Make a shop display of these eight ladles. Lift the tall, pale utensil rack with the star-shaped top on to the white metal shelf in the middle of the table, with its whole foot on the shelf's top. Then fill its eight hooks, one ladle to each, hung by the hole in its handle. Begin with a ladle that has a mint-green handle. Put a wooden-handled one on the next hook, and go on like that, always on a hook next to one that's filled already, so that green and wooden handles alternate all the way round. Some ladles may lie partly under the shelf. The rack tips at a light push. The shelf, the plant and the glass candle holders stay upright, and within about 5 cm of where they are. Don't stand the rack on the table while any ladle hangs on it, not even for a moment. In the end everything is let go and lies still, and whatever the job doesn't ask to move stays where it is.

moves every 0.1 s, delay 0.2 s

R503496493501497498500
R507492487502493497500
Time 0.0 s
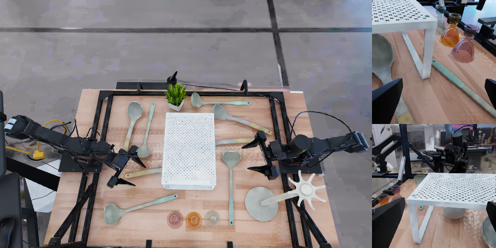C565 R552711311401503485486507599080 L449732298582538457458490410080

R515487478505488494500
R522484472506484492500
R534479468508479491500
R542478469509477491500
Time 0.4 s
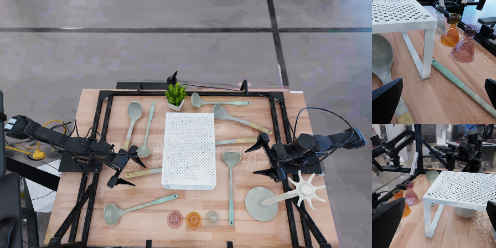C565 R556707304404509473474504596080 L449732298582538457458490410080

R546481470509474490500
R546483472509473490500
R537486474507475492500
R528490475506479494500
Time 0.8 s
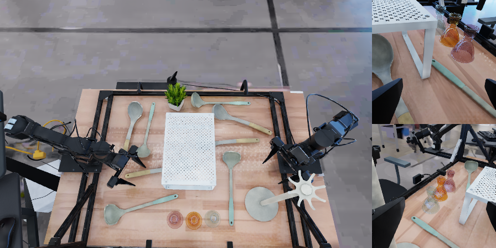C565 R573699292420525445443499582080 L449732298582538457458490410080

R518494481504485495500
R513496486503489497500
R507498492502494498500
R505499494501496499500
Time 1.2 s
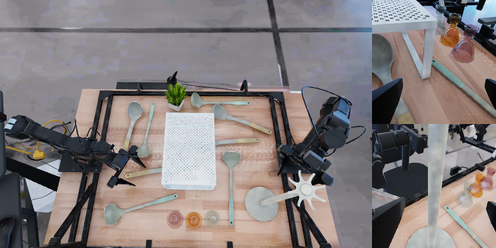C565 R583695283439536429424499565080 L449732298582538457458490410080

R501499498
hold
hold
hold
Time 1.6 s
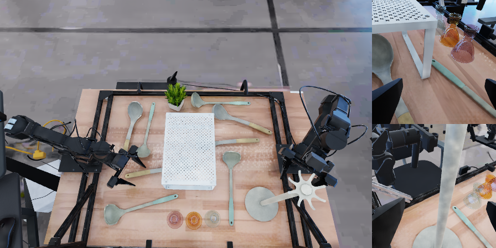C565 R585695281443537426421499561080 L449732298582538457458490410080

hold
R498502498
R495502495500500499500
R490505490500501498494
R487506487499501497494
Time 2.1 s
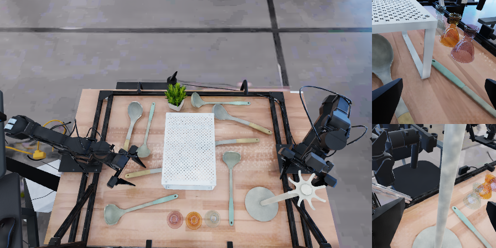C565 R584695281443537427421500561080 L449732298582538457458490410080

R485509483499501498484
R485509482499501498487
R488508484500500499478
R489507488500500500485
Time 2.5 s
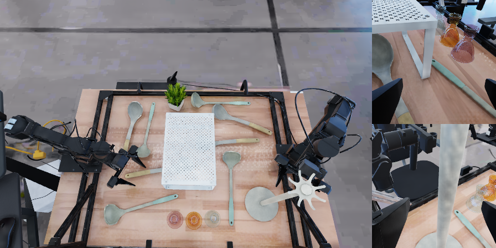C565 R579697275444538426421503561067 L449732298582538457458490410080

R493505492500500500477
R495503494500500500484
R498502497500500500476
R499501499500500500484
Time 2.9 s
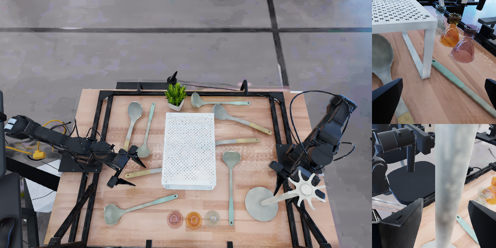C565 R575700271444538427422503562040 L449732298582538457458490410080

R500501500501500500478
R501500500500500500486
R500500500500500500489
R500501500500500500489
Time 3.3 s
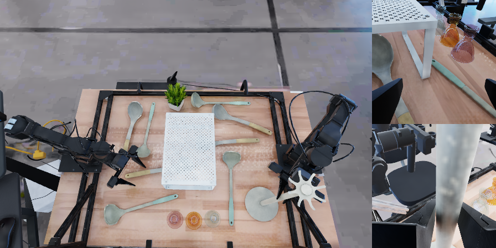C565 R575700270444538427421503562019 L449732298582538457458490410080

R500501500501500500489
hold
hold
hold
hold
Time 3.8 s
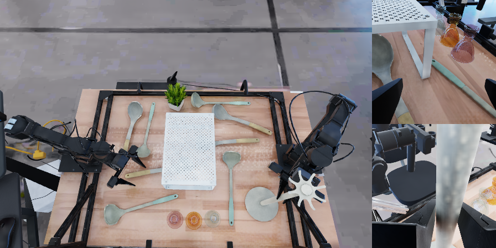C565 R575700270444539427422503562019 L449732298582538457458490410080

R500494500 L502501499500498503500
R500486500 L505501497501496506500
R496471500499501500490 L509502494501492510500
R493460500 L511505492502489514500
R486450499499503501490 L514506487503486516490
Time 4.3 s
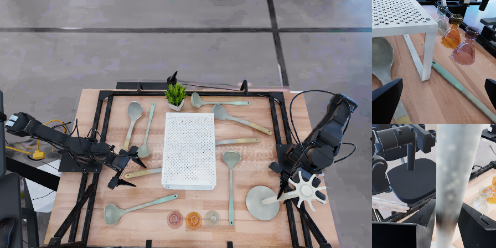C565 R574698270444541428422503562019 L450731297582541460461489408080

R479448499499505501490 L516508483504483517490
R470450500499507501490 L515510479504481515482
R462455502500508501490 L514512479505480513488
R457462505500508501490 L512514477506480510484
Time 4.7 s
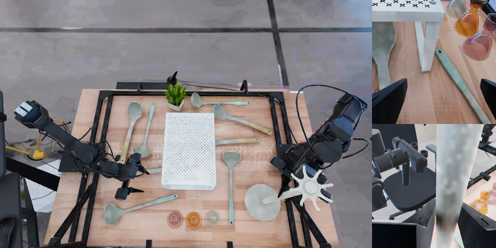C565 R569682270442541430424504565019 L455735292577559476480487403071

R453467508499509501490 L511515475506480508490
R450475513499510500490 L509514477505482505494
R449479516500510500490 L507513482505485504500
R449484521500510501490 L505510488504489502500
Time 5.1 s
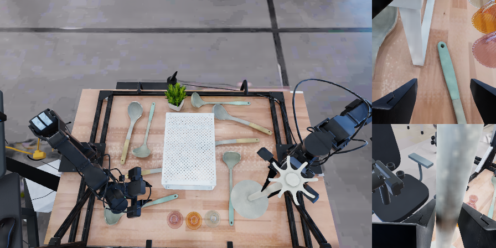C565 R550666272433541438434504575019 L460741282570571505512495401050

R450487524500510501490 L503507490503492501500
R451491529499510501490 L502505495502496501500
R452493532499510501490 L501503497501498501500
R454496535500510501490
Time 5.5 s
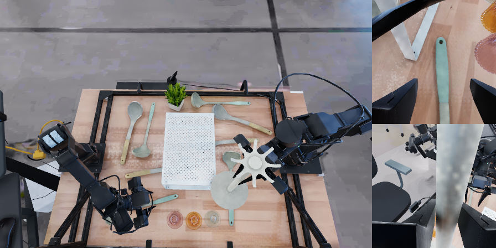C565 R529661282425541449445504584019 L462745277566573519526501403050

R457496537500509501490
R460497541500509501490
R461498543500509502490
R467499541500508502490
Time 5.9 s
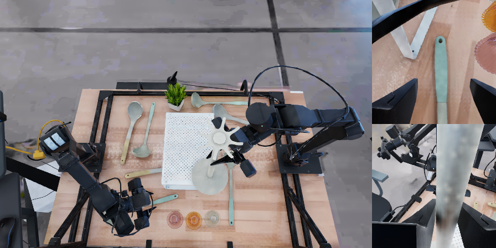C565 R513661294419541458456504590019 L462745276565573520527502404050

R471499539500507501490
R478499533500506501490
R482500529500505501490
R490506518500503501490
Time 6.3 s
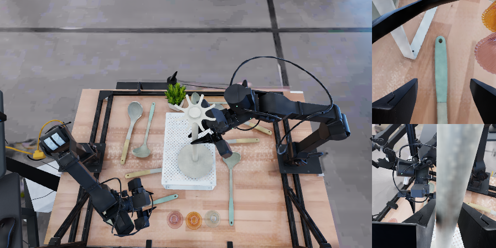C565 R498662313414541469467504594019 L462745276565573520527502404050

R495509509
R499509502
R500507500
R500505500
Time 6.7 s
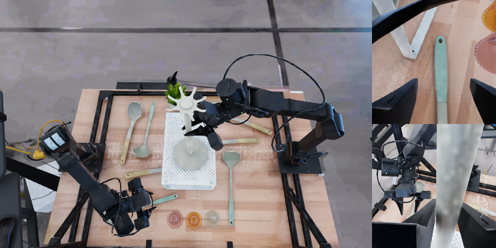C565 R494666319413540472471504596019 L462745276565573520527502404050

R500506500
R500505500
R499505501
R499504501
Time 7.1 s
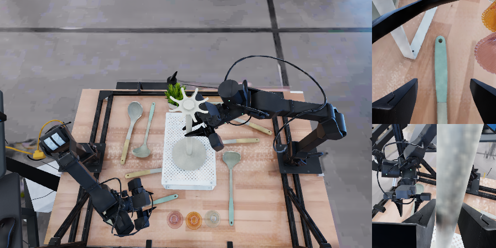C565 R495666319412538471470503595019 L462745276565573520527502404050

R499504501
R499504501
R499504501
R499504501
R499504501
R499504501500501499518 L501507500500500499495
R499504501500501499518 L503514500500500499495
R508502504499501499534 L508520501500500499489
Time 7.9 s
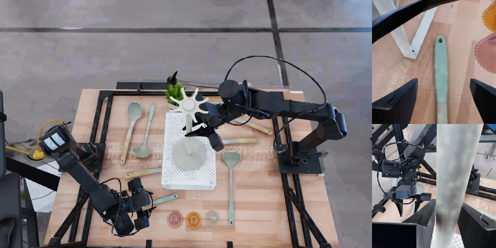C565 R495666319412538471470503595020 L462746276565573520527502404049

R518494507499501500522 L512523502500500499492
R533494513496506498519 L512520502500500499493
R542497518494511495508 L511515502
R548508525485525490500 L508510502
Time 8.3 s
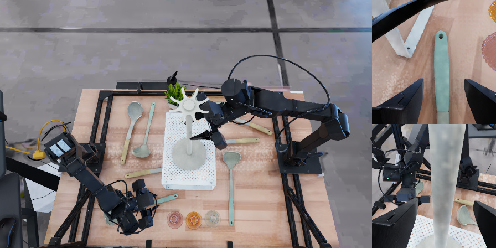C565 R497667321413540472472505596054 L465752277566572520528501404038

R549518530479537486500 L507508502
R544528533475544485500 L505506501
R539531534476545487500 L504504501
R535535535477546488500 L504503501
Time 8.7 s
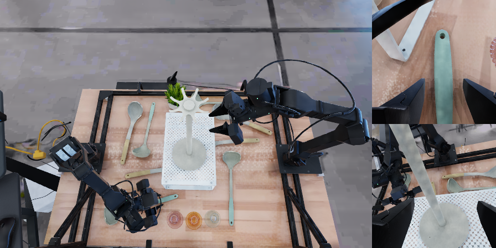C565 R518671331414550497512528595061 L468758278567572520528501404036

R534536535477547489500 L504503500
R533539532479548490496 L502502500500500500470
R533541530480549491500 L501500499500500500470
R534542527482549492494 L501499499500500499482
